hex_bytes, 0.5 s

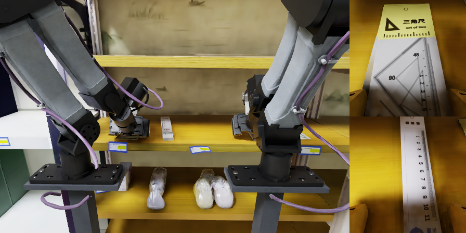R 267 265 665, 18 62 76, 98 -11 -14, 76. L -149 265 656, -3 62 79, 100 5 0, 73. Camera 282, 0 31 95, 100 0 0

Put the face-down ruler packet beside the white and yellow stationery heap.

7E97F082B8008008002A18008008008037F9803459
